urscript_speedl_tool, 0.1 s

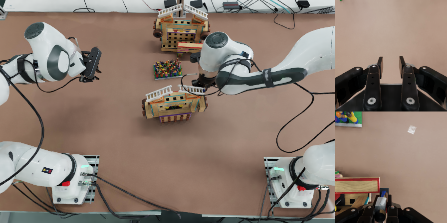R 173 894 426, 4 100 0, 99 -4 16, 17. L -335 836 470, 21 97 10, -26 16 -95, 31. Camera 1044, -1 95 33, 100 1 0

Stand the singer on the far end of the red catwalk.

speedl(in_tool([-0.003, 0.004, -0.003, 0.03, 0.00, -0.01]), a=5) # right
rq_move(255) # right
speedl(in_tool([0.000, 0.000, 0.000, 0.00, 0.00, 0.00]), a=5) # left
rq_move(165) # left
